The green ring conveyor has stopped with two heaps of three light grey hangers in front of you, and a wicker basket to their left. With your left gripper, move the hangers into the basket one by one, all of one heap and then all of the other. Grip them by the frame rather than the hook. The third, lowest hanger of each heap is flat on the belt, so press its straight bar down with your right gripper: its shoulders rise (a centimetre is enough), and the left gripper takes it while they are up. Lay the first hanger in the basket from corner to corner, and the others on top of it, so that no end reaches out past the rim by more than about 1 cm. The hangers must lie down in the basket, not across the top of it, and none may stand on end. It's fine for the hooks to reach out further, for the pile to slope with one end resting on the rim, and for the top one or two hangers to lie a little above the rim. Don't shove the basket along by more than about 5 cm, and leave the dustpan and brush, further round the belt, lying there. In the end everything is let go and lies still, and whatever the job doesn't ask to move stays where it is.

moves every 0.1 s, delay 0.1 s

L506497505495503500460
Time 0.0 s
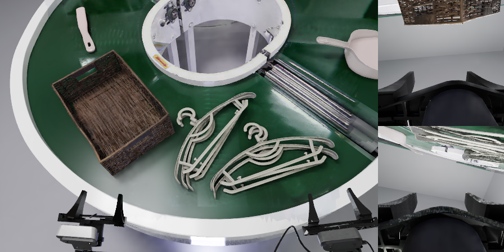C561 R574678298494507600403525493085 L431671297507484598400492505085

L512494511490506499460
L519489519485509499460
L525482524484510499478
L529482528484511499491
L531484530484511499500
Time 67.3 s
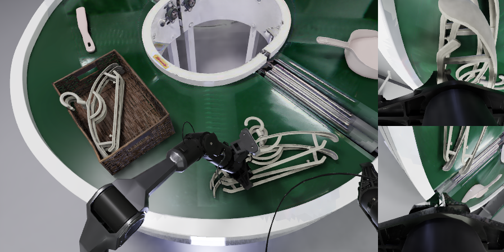C561 R594675300520576562472443578005 L527699317566576500468527591010

L490475504502493503491
L481477507503487507491
L473481512504482508491
L468484515505479508491
L465491520506478508491
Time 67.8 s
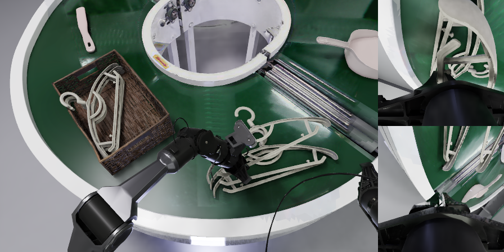C561 R594675300520576562472443578005 L522688319561578511456522587010

L464495527507479507491
L462499533508480506491
L460500537508481505491
L460501538508481505491
L460500537508482505491
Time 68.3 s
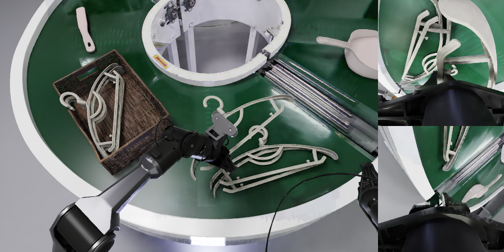C561 R594675300520576562472443578005 L507683327548582532433511573010

L460500536508483505491
L459500536508484505491
L458500535509484505491
L457500535509484505491
L457500534510485505491
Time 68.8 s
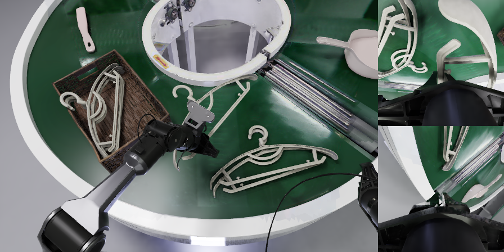C561 R594675300520576562472443578005 L492682337535582545418503558010

L456500533510485505491
L455499532510486505491
L455498531509486505491
L454498530509486506491
L453497529510486506491
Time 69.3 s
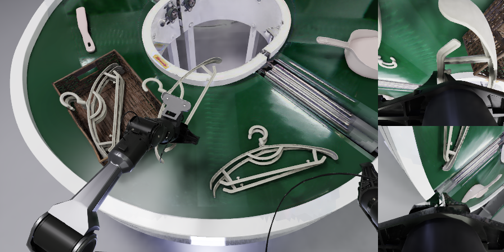C561 R594675300520576562472443578005 L478680345524580555409498542010

L453497528510487507491
L452497526510487507491
L451497525510488507491
L451496523510488507491
L451496522510488507491
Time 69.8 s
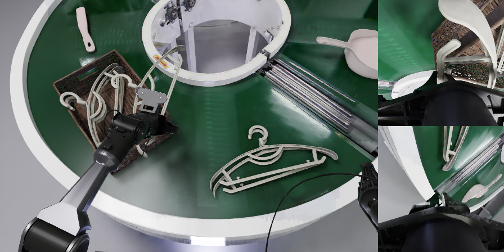C561 R594675300520576562472443578005 L460678352507577564403491522010

L450495521510489508491
L451495520509489508491
L450494518509489509491
L450494516509489509491
L452494515509491509491
